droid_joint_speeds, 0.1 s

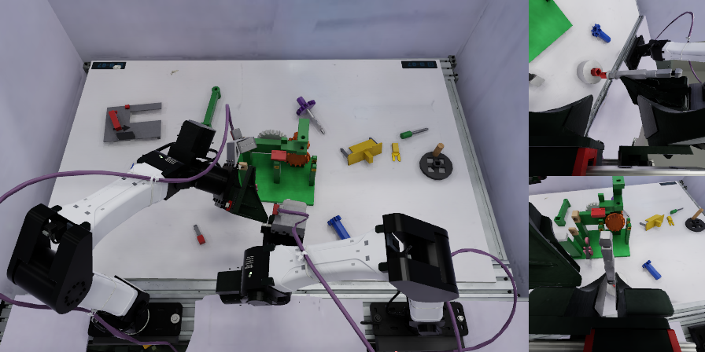R joints 87 106 74 -79 73 114, 173 -22 158, 95 -15 -29, -17 -98 -4, 13. L joints -29 83 52 -25 54 -13, 195 38 163, -10 -87 -48, -50 -37 78, 83. Camera -155 3 955, 48 2 -88, 0 -100 -2

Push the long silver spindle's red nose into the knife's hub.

[0.01, 0.03, 0.04, -0.08, 0.01, 0.06, 1.00, 0.00, 0.00, 0.00, 0.00, 0.00, 0.00, 0.00]
